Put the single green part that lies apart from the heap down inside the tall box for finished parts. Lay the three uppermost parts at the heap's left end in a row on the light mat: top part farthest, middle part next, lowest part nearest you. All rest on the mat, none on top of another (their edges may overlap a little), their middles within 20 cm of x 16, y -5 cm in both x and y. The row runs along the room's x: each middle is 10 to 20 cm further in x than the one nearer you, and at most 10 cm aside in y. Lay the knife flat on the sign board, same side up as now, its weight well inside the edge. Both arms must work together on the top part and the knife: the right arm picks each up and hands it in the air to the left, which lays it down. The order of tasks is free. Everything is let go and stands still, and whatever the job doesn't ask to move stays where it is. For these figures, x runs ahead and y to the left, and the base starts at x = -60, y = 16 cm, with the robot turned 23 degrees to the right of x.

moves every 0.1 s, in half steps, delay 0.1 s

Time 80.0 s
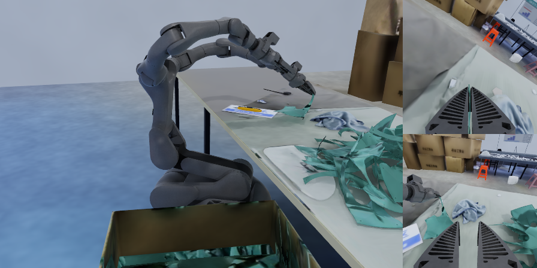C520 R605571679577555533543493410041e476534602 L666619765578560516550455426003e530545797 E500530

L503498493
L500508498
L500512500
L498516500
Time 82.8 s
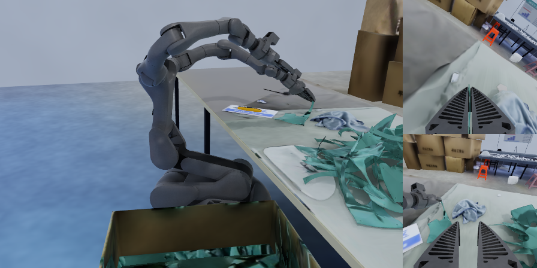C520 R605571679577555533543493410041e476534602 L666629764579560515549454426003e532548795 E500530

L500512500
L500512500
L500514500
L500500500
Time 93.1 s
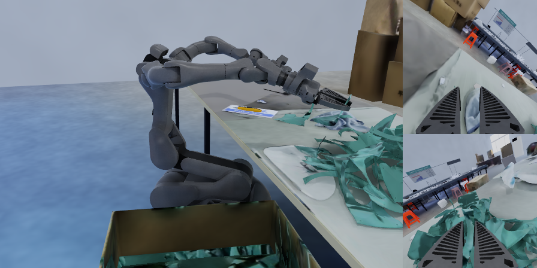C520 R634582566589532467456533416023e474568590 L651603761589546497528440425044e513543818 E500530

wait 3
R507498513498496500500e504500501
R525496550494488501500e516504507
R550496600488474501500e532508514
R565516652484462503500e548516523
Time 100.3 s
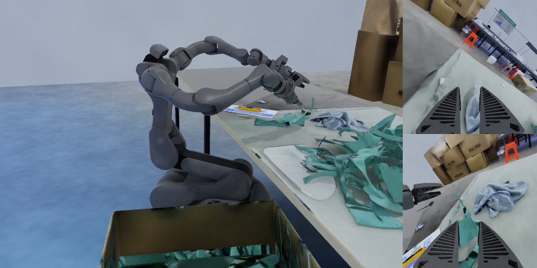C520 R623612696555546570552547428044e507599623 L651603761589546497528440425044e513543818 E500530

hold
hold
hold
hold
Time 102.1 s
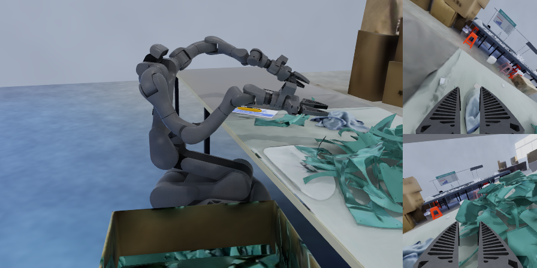C520 R632606618596517476472533410044e489637653 L651603761589546497528440425044e513543817 E500530

R402568365508540507500e462526531
R378566340506548507500e462524531
R398558379504538507500e468518523
R456530458503514503500e486508511
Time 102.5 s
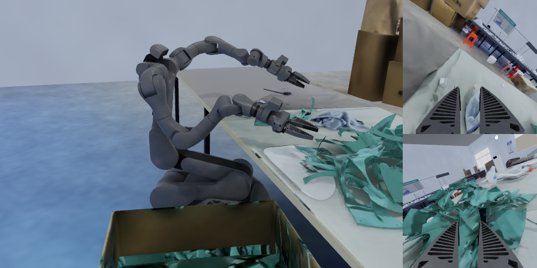C520 R611618585582522447443535426044e480643660 L651603760589546497528440425044e513543817 E500530

R487512488
R494506493
R496504493
R496504493
R497504495
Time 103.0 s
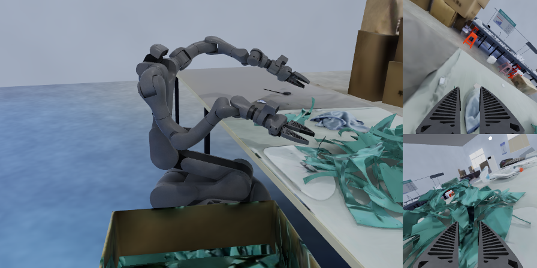C520 R608620582580523445440535428044e479644661 L651603760589546497528440425044e513543817 E500530

R500504498
hold
hold
R517508486
R531514475
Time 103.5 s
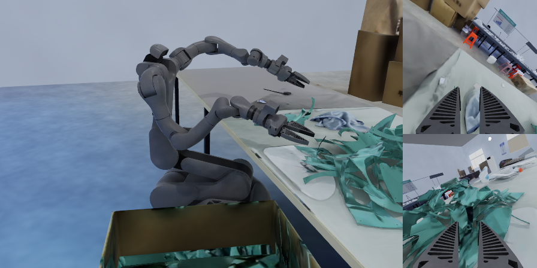C520 R607620582580523444440535428044e479644661 L651603760589546497528440425044e513543817 E500530

R526504478
R523498481
R523498483
R523498483
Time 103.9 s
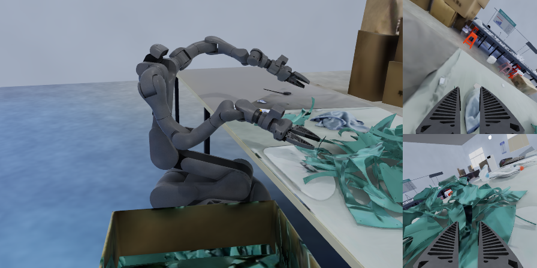C520 R612624578580524444440535429044e481643659 L651603760589546497528440425044e513543817 E500530

R519498486
R514496487
R510494490
R510494492
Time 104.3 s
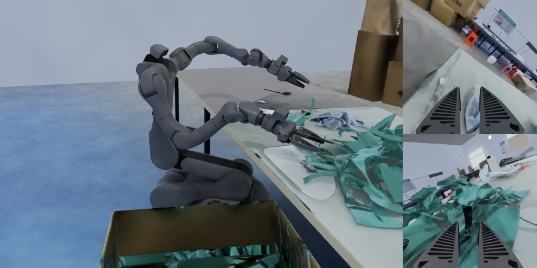C520 R616625576580524444439535429044e483642657 L651603760589546497528440425044e513543817 E500530

R510496492
R510496492
R510494492
R507492494
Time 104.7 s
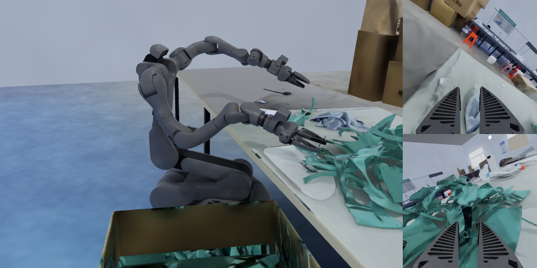C520 R617626574580524444439535429044e484641656 L651603760589546497528440425044e513543817 E500530

R503492497
R502492498
R502494498
R502496498
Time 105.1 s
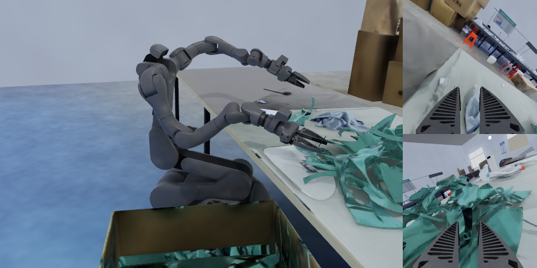C520 R618625574580524444440535429044e484641656 L651603760589546497528440425044e513543817 E500530

hold
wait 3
R500498500500500500495
R500500500500500500495
R500500500500500502490
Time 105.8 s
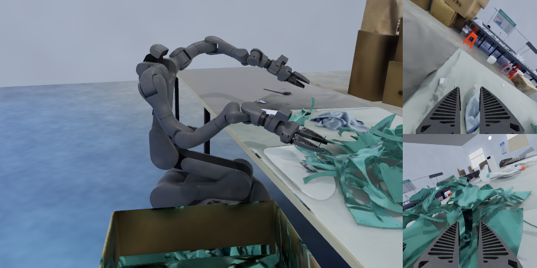C520 R618625574580523444440535429041e485641655 L651603760589546497528440425044e513543817 E500530

R500500500500500502490
R500502502500500500490
R500504502500500500490
R500504502500500500490
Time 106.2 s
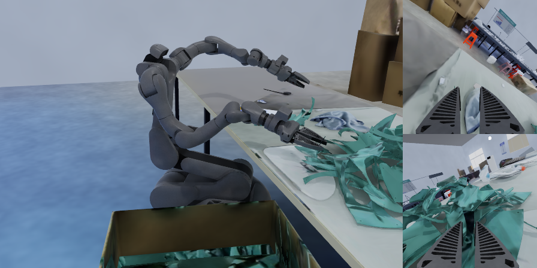C520 R618624573580523444440535429026e485640655 L651603760589546497528440425044e513543817 E500530

R498504502500500502490
R498504502498500502495
R500502502498500500495
R500500502500500500495
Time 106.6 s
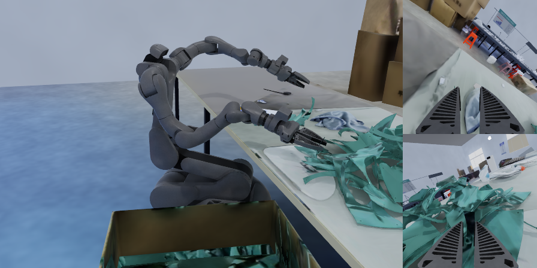C520 R618624573579523444439535429024e485640655 L651603760589546497528440425044e513543817 E500530

R500502502500500500505
R491472508
R483442514
R477412534
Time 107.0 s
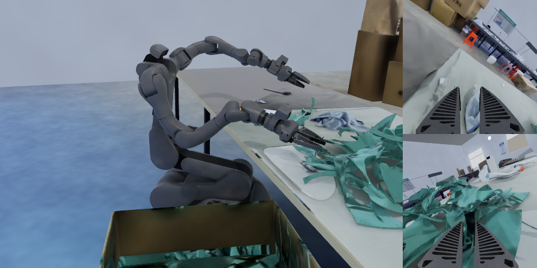C520 R617622574579524444439534429024e485640656 L651603760589546497528440425044e513543817 E500530

R473398545
R471398557
R471400567
R485434544
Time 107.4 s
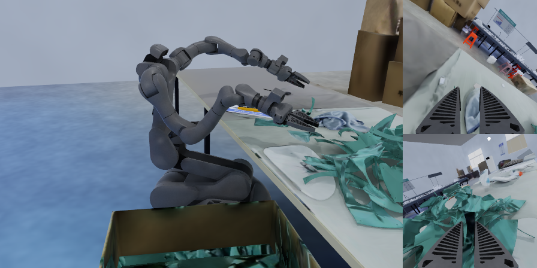C520 R610606583578525443438534429024e490636661 L651603760589546497528440425044e513543817 E500530

R500468518
R503488503
R501490504
R501490504
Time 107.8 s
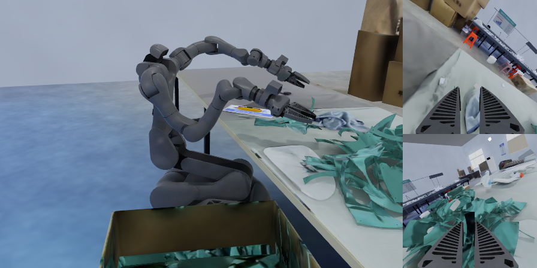C520 R609601586579524444439534429024e492634664 L651603760589546497528440425044e513543817 E500530

R500490502
R502492502
R500496502
hold
hold
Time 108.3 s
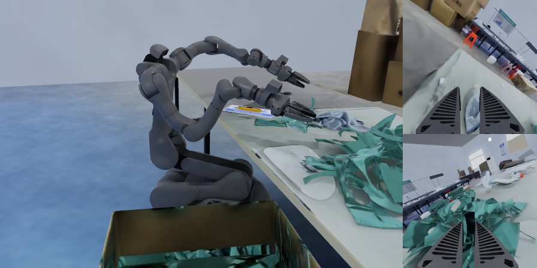C520 R609600587579524444439535429024e492634664 L651603760589546497528440425044e513543817 E500530

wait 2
R508496509500496500500e501500496
R529486533495486497500e501502487
R557472564491474494500e498504474
R576470598489462494500e498506460
R582470628486452493500e497504446
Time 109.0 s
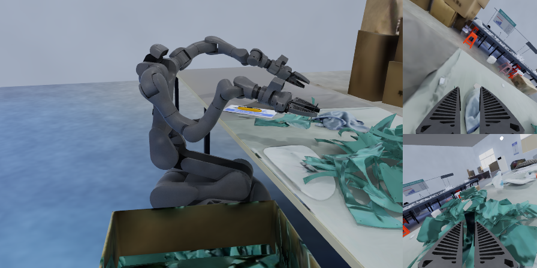C520 R615597595585520452448534422024e492634661 L651603760589546497528440425044e513543817 E500530

R580480655487444495500e494504436
R568502674487440499500e492502426
R544524679488436501500e489500421
R517550674491434506500e484496415
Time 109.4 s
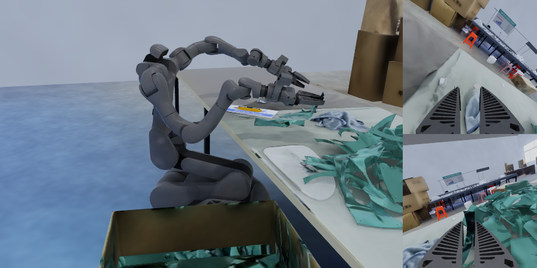C520 R633594635599514495492527404024e491635647 L651603760589546497528440425044e513543817 E500530

R490572662494436511500e481490412
R464584637499440515500e477486413
R445588608504446518500e474482416
R431584578508452519500e473480420
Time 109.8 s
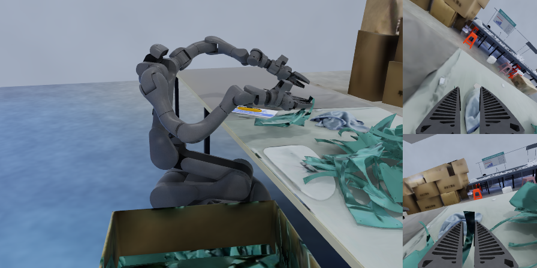C520 R628609671588522541535527410024e487633631 L651603760589546497528440425044e513543818 E500530

R426570548510460520500e470476425
R427558524512466520500e471476433
R435538504514474516500e474476444
R447526493513482512500e474480454
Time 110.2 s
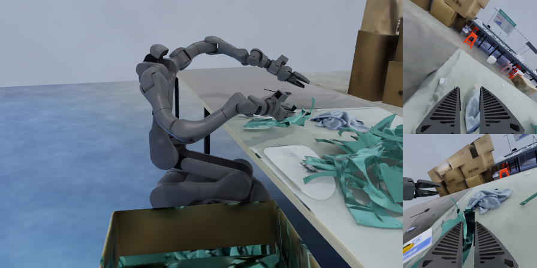C520 R612623684568528568555541428024e482629617 L651603760589546497528440425044e513543818 E500530

R463516490510488510500e481484467
R481506488505494505500e490488480
R496498491e496494491
R501498496
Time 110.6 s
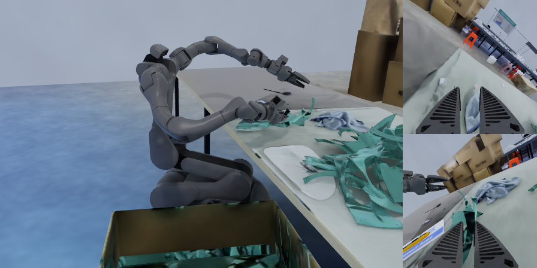C520 R604626683560528575558549435024e478626611 L651603760589546497528440425044e513543818 E500530

R502496498
R502498498
R502498498
R502498498
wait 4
R502504498
R502508498
R502512498
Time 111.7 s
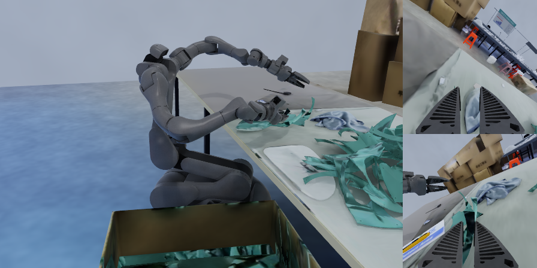C520 R605626683560527575559549435024e478626611 L651603760589546497528440425044e513543818 E500530

R500514498
R500518498
R500520498
R500518498
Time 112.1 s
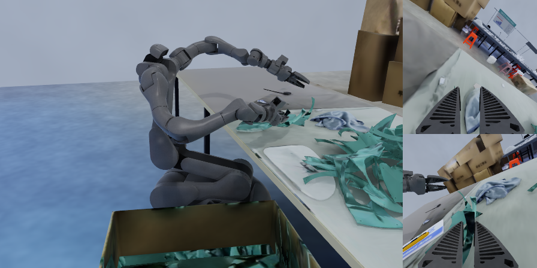C520 R605627683561527575559548435024e477627611 L651603760589546497528440425044e513543818 E500530

R500518500
R500520500
R500520498
R498518498
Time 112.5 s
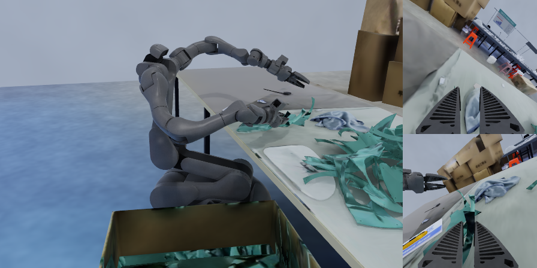C520 R605630683561527575559548435024e477627611 L651603760589546497528440425044e513543818 E500530

R498518500
R500518500
R500518498
R500518498
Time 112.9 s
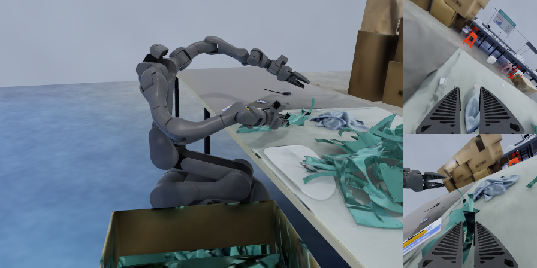C520 R605632683561527575559548435024e476628612 L651603760589546497528440425044e513543818 E500530

R498520500
R500518500
R500520500
R500500500500500500500
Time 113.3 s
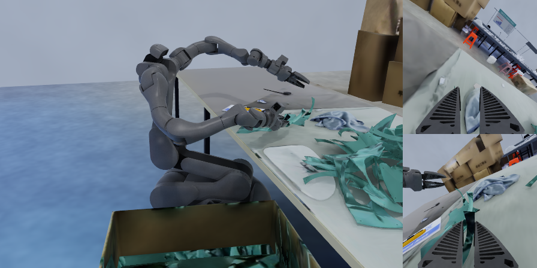C520 R605633683561526575559548435024e476629612 L651603760589546497528440425044e513543818 E500530

R500500500
hold
hold
R498502498500500500521
R497500497500500500521
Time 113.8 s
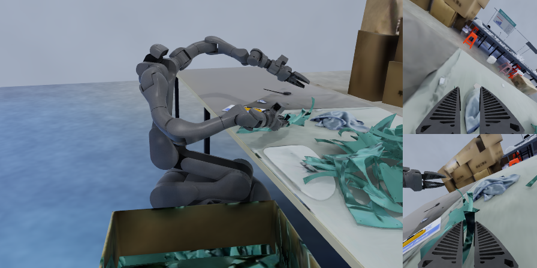C520 R605633683561526575559548436027e476629612 L651603760589546497528440425044e513543818 E500530

R497498495500500500513
R495498495
R485486485
R474476475
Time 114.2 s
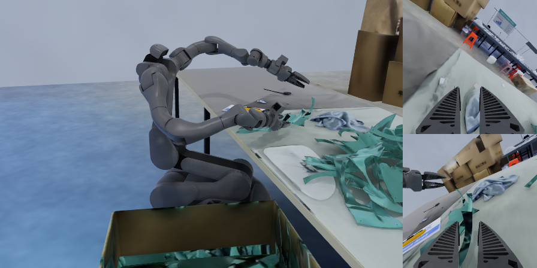C520 R605632681561526575559548435043e475628611 L651603760589546497528440425044e513543818 E500530

R471456469
R471440469
R478426472
R483416477
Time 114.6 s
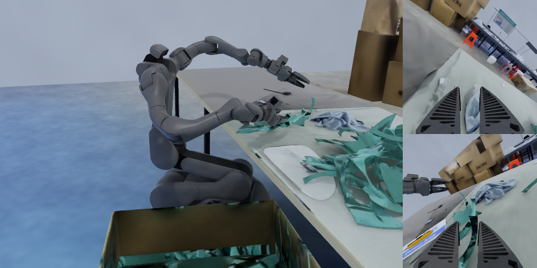C520 R600624676560525575559549436043e473625607 L651603760589546497528440425044e513543818 E500530

R484412481
R484410481
R491444488
R499480494
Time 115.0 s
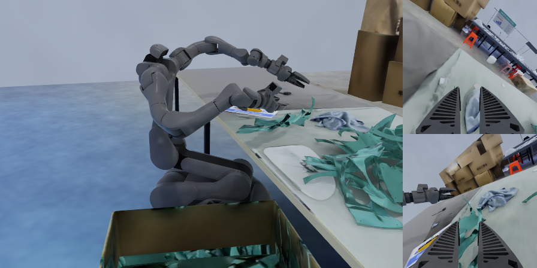C520 R596606672560526575559549436043e476618603 L651603760589546497528440425044e513543818 E500530

hold
hold
hold
hold
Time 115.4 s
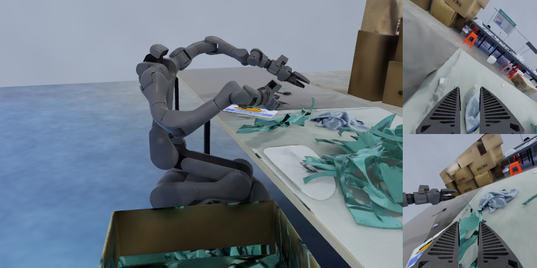C520 R596605672560526575559549436043e477617603 L651603760589546497528440425044e513543818 E500530

hold
hold
hold
hold
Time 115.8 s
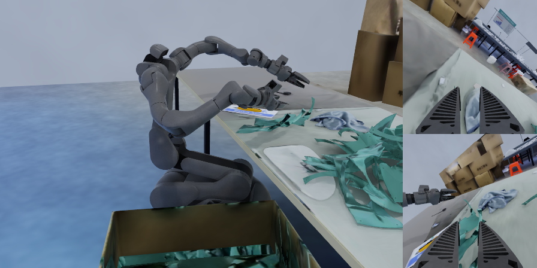C520 R596605672560526575559549436043e477617603 L651603760589546497528440425044e513543818 E500530

hold
hold
hold
hold
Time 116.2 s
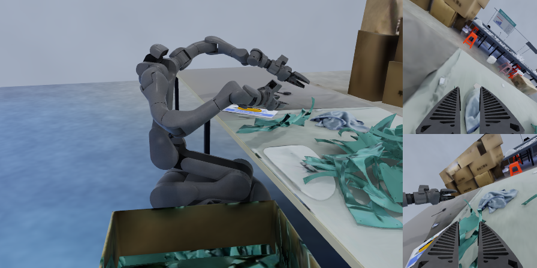C520 R596605672561526575559549436043e477617603 L651603760589546497528440425044e513543818 E500530

done
